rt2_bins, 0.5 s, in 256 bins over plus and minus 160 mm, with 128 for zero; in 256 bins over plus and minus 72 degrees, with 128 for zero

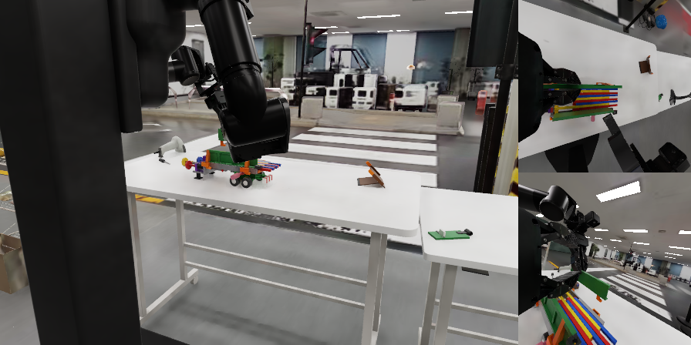R 436 -62 241, 89 45 -3, 9 -25 -96, 59. L 528 6 183, -2 -51 -86, -100 6 -1, 9. Camera -728 -628 412, 89 37 -27, 39 -92 0

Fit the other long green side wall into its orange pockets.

0 128 127 128 128 128 128 105 129 126 112 129 128 127 255
